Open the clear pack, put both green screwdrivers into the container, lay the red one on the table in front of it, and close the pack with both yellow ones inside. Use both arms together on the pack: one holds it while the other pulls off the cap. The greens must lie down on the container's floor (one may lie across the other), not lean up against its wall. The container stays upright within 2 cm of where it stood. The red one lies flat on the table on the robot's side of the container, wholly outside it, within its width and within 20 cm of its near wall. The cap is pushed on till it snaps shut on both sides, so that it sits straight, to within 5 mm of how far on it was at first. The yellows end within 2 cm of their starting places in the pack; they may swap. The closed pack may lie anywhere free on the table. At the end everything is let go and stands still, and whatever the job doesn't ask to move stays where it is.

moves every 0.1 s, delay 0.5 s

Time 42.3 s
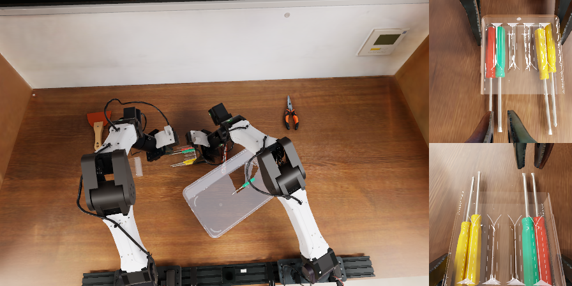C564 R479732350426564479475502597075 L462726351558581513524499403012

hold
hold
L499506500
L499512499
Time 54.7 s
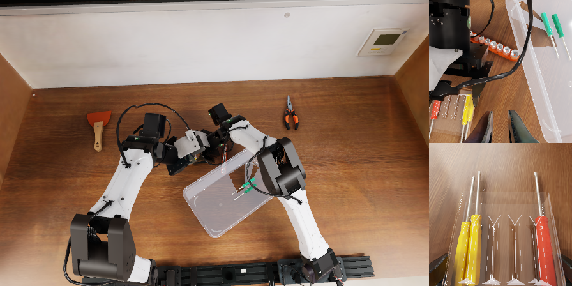C564 R479732350426564480475502597075 L482697333557580521536498407013

L489571510497504498500
L495556505498503498500
L498543500498502498500
L501529495497501498500
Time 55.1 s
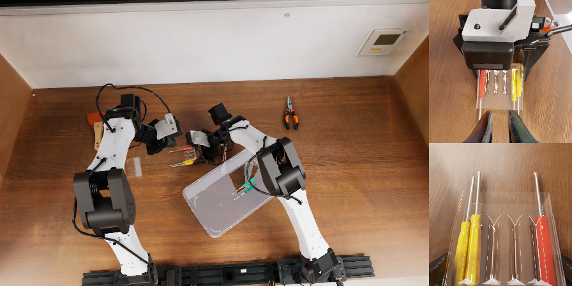C564 R479732350426564480475502597075 L466704348559580515527498404013

L503522492497501498500
L504520490495501498500
L504520489495500497500
L504519490494500497500
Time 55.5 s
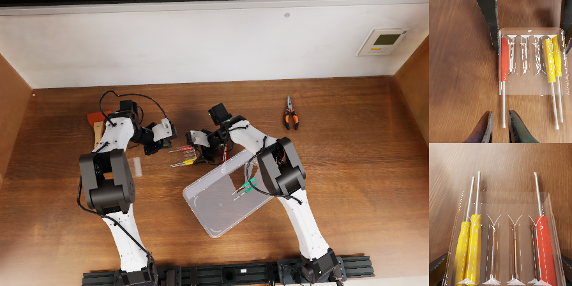C564 R479732350426564480475502597075 L461721355558580515524500403013

L504519489494500497500
L504515491495500498500
L503509494497500499500
L502503498
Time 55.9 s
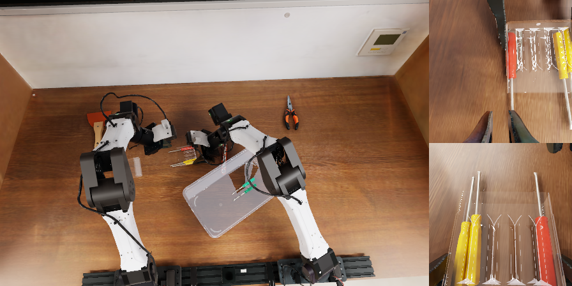C564 R479732350426564480475502597075 L460723357558580516523503403013

hold
hold
L501506500
L501512500
